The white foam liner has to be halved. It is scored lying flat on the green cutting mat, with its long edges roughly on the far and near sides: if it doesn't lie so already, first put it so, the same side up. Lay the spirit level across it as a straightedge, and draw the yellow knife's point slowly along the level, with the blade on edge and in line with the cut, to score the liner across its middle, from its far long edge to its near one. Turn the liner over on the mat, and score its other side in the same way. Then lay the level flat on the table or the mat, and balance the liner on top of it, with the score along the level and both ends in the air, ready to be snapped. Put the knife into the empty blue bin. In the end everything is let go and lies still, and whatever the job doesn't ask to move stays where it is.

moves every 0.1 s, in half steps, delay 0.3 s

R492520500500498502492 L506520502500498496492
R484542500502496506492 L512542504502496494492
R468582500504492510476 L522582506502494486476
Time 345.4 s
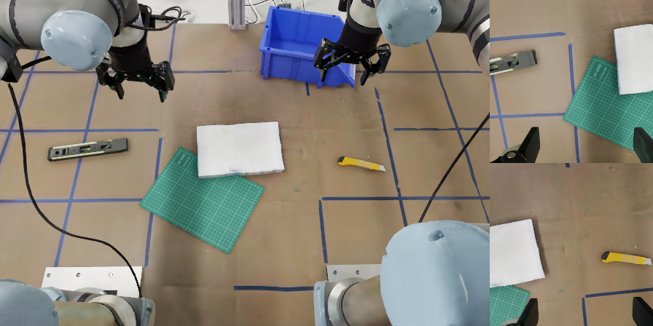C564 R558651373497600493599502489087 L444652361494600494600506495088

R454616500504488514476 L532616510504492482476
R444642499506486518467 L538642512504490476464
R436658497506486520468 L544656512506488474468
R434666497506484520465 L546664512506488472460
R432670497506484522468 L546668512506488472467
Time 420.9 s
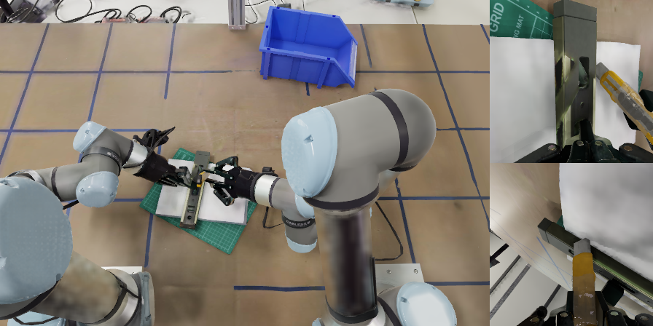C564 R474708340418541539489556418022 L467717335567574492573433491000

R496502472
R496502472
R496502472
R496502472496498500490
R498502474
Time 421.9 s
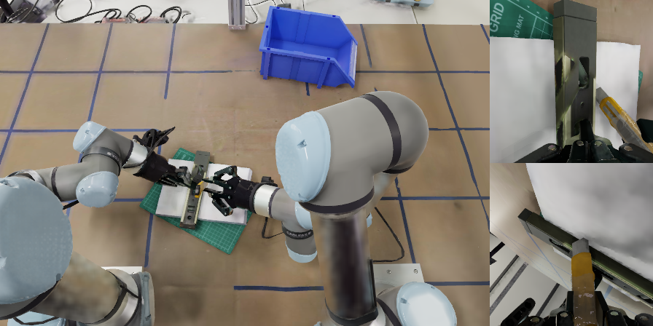C564 R473708333417541538489555417022 L467717335567574492573433491000

R496502472
R496502472
R496502474498500500490
R498502474
R498502474
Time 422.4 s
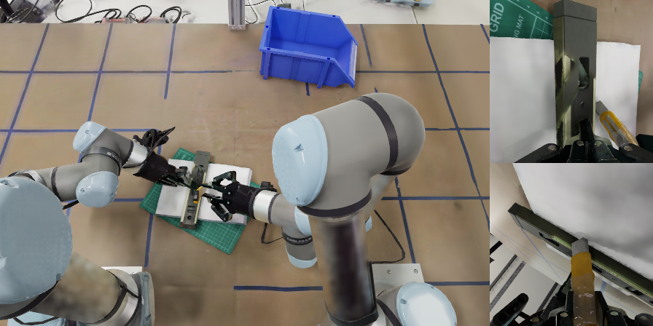C564 R473708329417541538489554417022 L467717335567574492573433491000

R498502474496500500490
R498500472
R496500472
R496502472
R496502472
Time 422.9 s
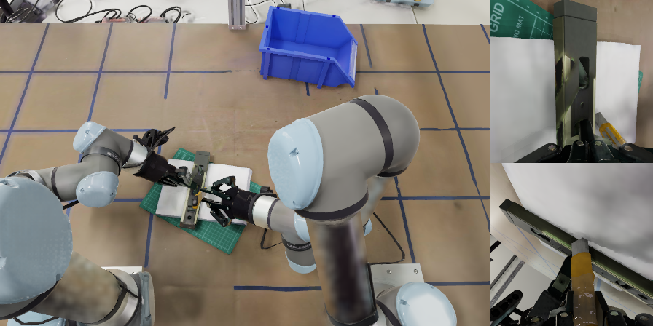C564 R472708325417541538489554417022 L467717335567574492573433491000

R496502472
R498502472
R498502472
R498502472496500500490
R498502472
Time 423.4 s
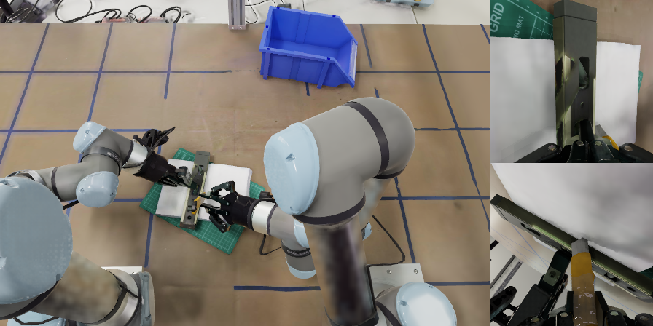C564 R472708322417542538489553416022 L467717335567574492573433491000

R496502472
R496502472
R496502472
R496502472
R498502472
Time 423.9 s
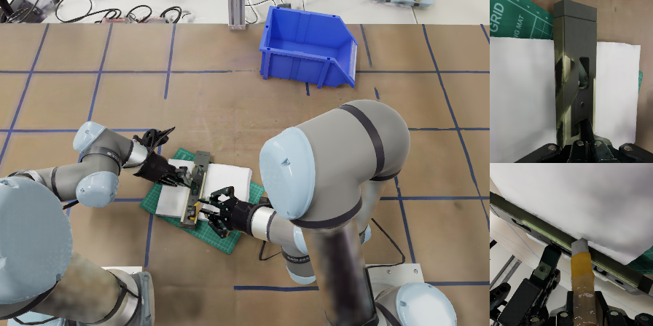C564 R471708318417542537489553416022 L467717335567574492573433491000

R498502474
R498502474
R498502474496500500490
R498502472
R496502472
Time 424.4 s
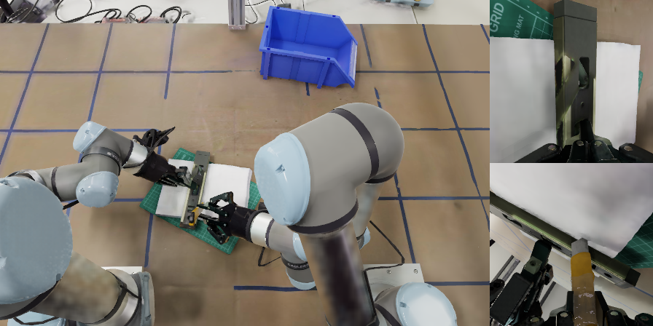C564 R471708315417542537489552416022 L467717335567574492573433491000

R496502472
R496502472
R498502472
R498502472
R498502472
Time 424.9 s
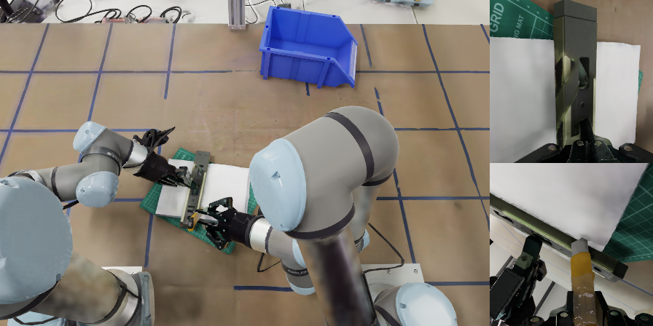C564 R470708311417542537488551415022 L467717335567574492573433491000

R498502472
R498502472
R498502472
R502486480
R506472484
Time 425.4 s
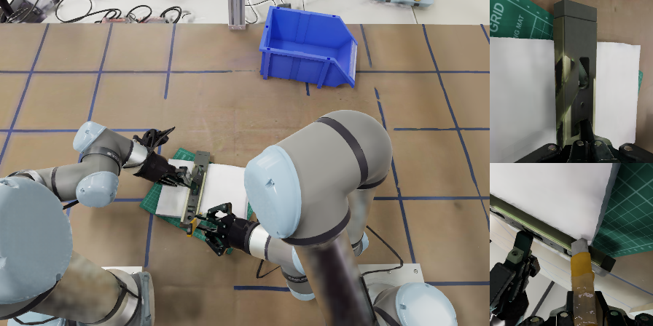C564 R470708307417542537489551415022 L467717335567574492573433491000

R516446496
R524424506
R522434508
R516452508
R510474504
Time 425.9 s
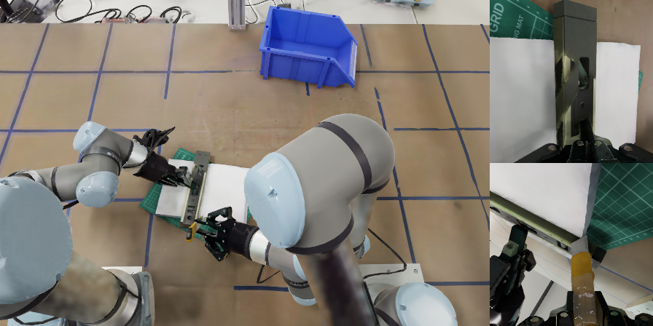C564 R471705305417543537489551415022 L467717335567574492573433491000

R506488502
R500500500
R500500500
hold
hold
